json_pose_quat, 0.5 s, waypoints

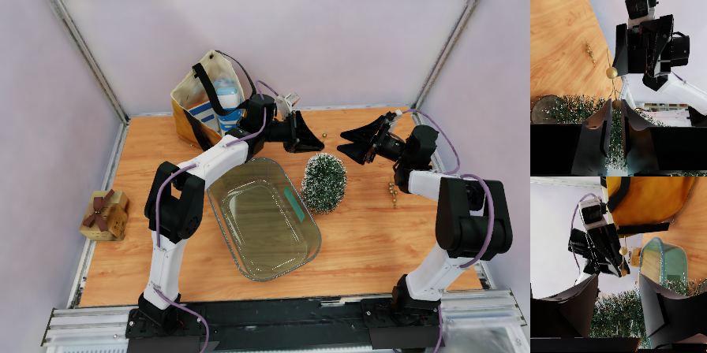R 404 -189 224, 56 83 0, 7 -5 -100, 55. L 402 -117 215, 12 -96 -24, -32 -26 91, 12. Camera -129 38 872, 55 0 -83, -4 -100 -2
{"right": {"position": [0.404, -0.189, 0.224], "rotation": [0.665, -0.686, 0.178, -0.236], "gripper": 0.055}, "left": {"position": [0.402, -0.117, 0.215], "rotation": [0.600, 0.781, -0.090, 0.149], "gripper": 0.012}}

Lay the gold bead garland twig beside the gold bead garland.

{"right": {"position": [0.417, -0.171, 0.217], "rotation": [0.664, -0.686, 0.179, -0.237], "gripper": 0.056}, "left": {"position": [0.401, -0.117, 0.219], "rotation": [0.605, 0.776, -0.095, 0.153], "gripper": 0.000}}
